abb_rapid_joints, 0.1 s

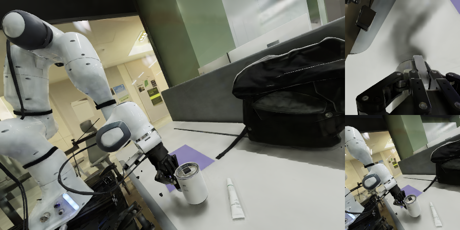R joints -15 27 -21 -155 -12 192 35, 338 -273 92, 10 -22 -97, 85 53 -3, 14. Camera 191 -698 419, 47 86 -19, 77 -51 -38
MoveAbsJ [-15.2,27.0,-21.1,-154.8,-12.0,192.4,35.5], vmax, fine, tool0;
g_MoveTo 13.7;

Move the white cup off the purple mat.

MoveAbsJ [-24.0,27.9,-18.0,-153.1,-16.2,194.3,33.1], vmax, fine, tool0;
g_MoveTo 0.2;
